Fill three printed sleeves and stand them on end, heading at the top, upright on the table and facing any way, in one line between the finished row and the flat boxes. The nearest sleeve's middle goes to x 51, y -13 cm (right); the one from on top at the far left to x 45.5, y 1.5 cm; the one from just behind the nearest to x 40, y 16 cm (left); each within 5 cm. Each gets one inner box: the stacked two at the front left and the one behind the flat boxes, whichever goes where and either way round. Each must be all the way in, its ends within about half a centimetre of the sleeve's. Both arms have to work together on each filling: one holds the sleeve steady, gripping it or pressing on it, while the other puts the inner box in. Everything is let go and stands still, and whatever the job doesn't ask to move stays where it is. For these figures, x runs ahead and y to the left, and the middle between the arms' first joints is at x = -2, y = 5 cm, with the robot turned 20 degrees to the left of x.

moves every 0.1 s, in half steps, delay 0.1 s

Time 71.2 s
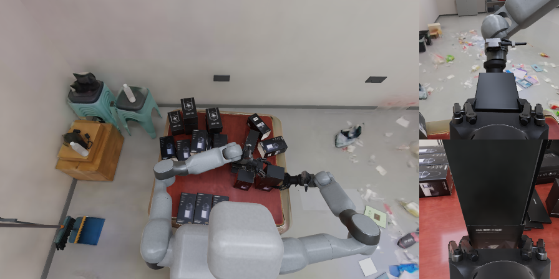C562 R601817345427567516522500598074e648712258 L595778346586547481478502403067e449743331

L499584506
L499576504
L499564504
L499538504
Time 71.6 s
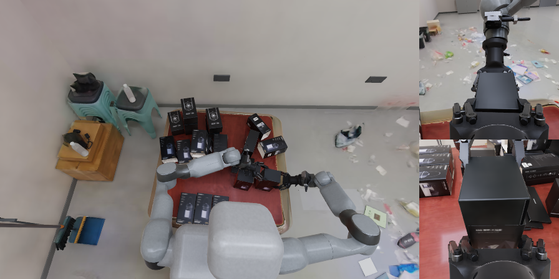C562 R601817345427567517522500598074e648712258 L596794346586548481478501403067e450747329

L499520504
L499508504500500502519
L499504504500500502519
L499502504500500500516
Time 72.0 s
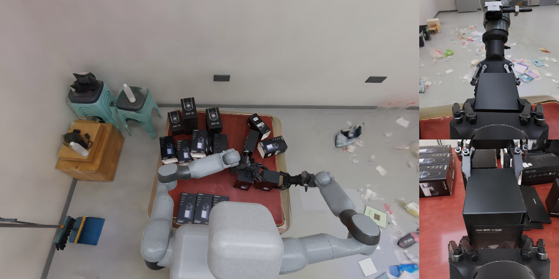C562 R601817345427567517522500598074e648712258 L596797346586548481478501402075e451748328

L498502502500500500505
R500500500500500500516 L490482503
R500500500500500500516 L482462504
R500500500500498500513 L457450511502492500500
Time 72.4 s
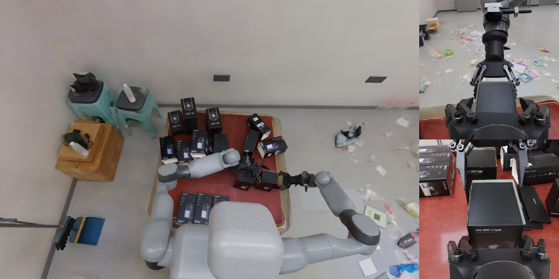C562 R601817345427567516522500598080e648712258 L595795346585548481478501403085e449748328

L437452512502488502500
R512484503 L406468509500478502490
R527472503 L388476510500468502490
R541456507 L373490503500466504485
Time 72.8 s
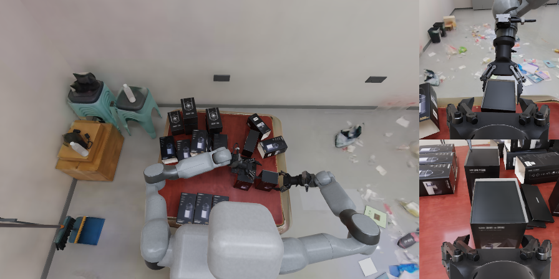C562 R603816343427567514520501598088e648711257 L579787351586550494492501400080e433746326

R547448502 L375486499500466504490
R541420503 L373486501500466504486
R533396504 L373488503500466502490
R516378512504504503500 L376490505498464502486
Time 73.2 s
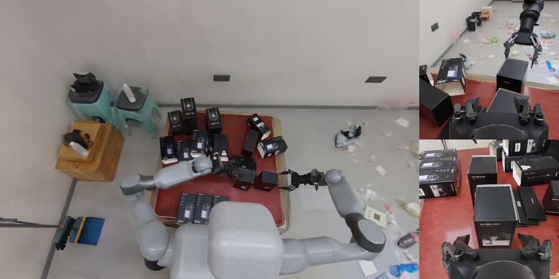C562 R611804342428568514521502598088e648710252 L552786353583553517519501402063e408748312

R502372514503504508500 L374492505499464504490
R466386522500504518500 L376494507499462504487e414464424
R439400532497508527500 L376502509499460506492e423456427
R409422533490506535500 L380514509497460508489
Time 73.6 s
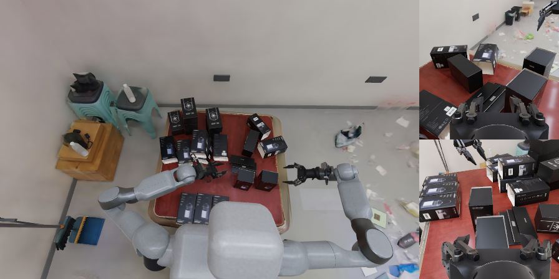C562 R608782345422561516524506597088e649710247 L526785357573556539547501412048e390744296

R392432537487506542500 L384520510495458507493
R386444536483504542500 L387530516495454507491
R385446534481502541500 L389538518493452507494
R393452531483500538500 L393548517491450507493
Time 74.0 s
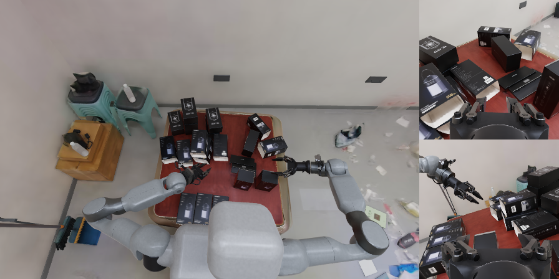C562 R586767353408536516525523594088e648709254 L501790361554561559573501432037e381740284

R399454529484498536500 L394554519491448507495e489496479
R422468522485498528500 L398562519489446505494e499506490
R439474515488496520500 L396568521487444506500
R467484508493498511500 L398572523486444504495
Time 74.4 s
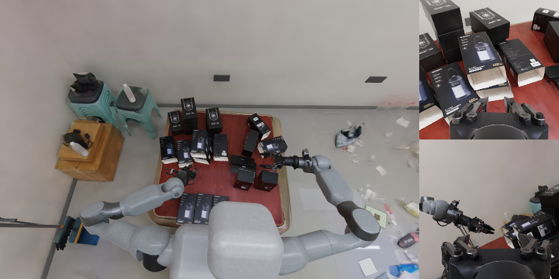C562 R567758358402514512517540590088e646710264 L476804366521569570596500472029e380741280

R483490506 L400570526486444502500
R494494503 L402570526486446502495
R496494502 L408568525488450499500
R498494502 L441558515494470501500e515534492
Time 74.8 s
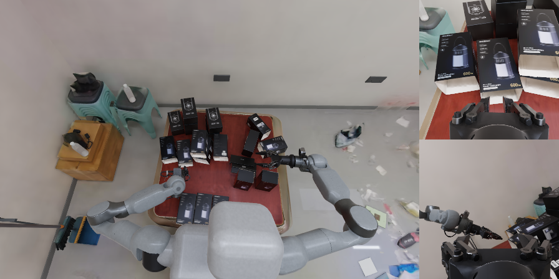C562 R565757359402513512516541590088e646710266 L460816370497575566600499506024e383747280

R500494502 L475548507498490502500e513528488
R500494502 L494530497
R500494502 L494510501
R500494502
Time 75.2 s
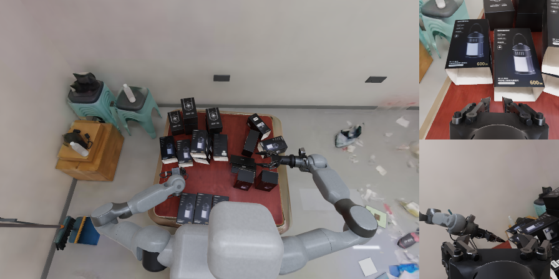C562 R565757359402513512516541590088e646710266 L455824372491576564599500515023e385751279

R500494502
R500496502
hold
hold
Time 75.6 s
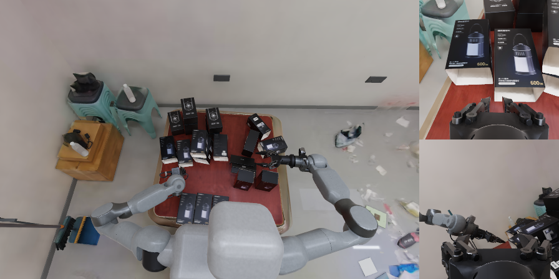C562 R565757359402513512516541590088e646710266 L454824372490576564599500515023e385752279

hold
L495514511
L491528521
L489538526
L490542529
L492542531
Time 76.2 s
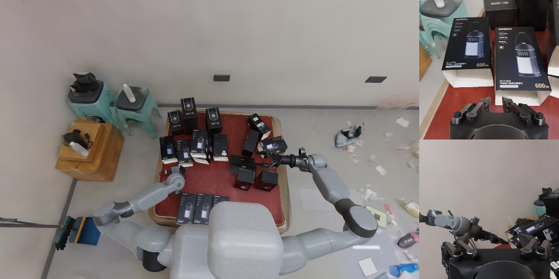C562 R565757359402513512516541590088e646710266 L453829376491576564599499515023e386753280

L492538529
L497528523
L498520516
L499512510
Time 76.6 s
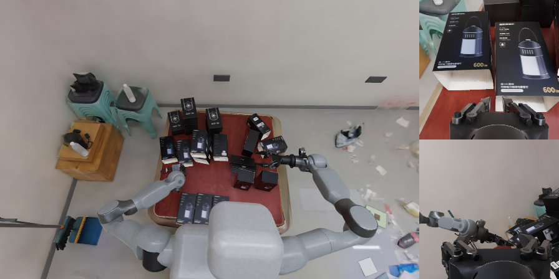C562 R565757359402513512516541590088e646710266 L453836382491576564599499515023e389756282

L499506504e506510497
L500502502500500500477e503508496
L500502500500500500477
L500500500500500500488
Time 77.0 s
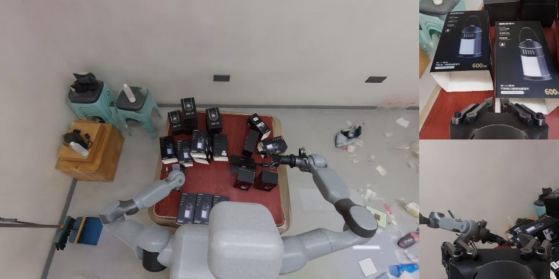C562 R565757359402513512516541590088e646710266 L452837383490576564599500515007e390758282

hold
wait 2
L505500477
L509502455
L510502432
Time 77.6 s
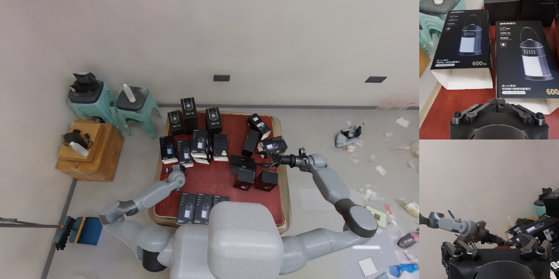C562 R565757359402513512516541590088e646710266 L453837380490576565599499516001e390757281

L510502420
L515502411
L517502409
L517502407e488504455
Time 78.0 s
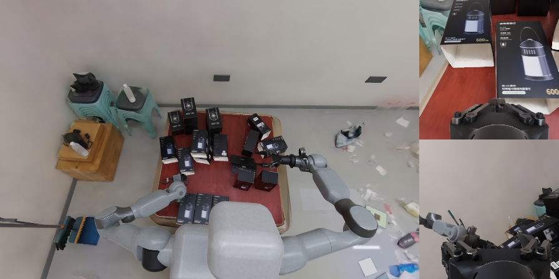C562 R565757359402513512516541590088e646710266 L455837365490575565599499516001e386756275

L515502408e490506453
L514492416
L511484426
L511440462512508503500
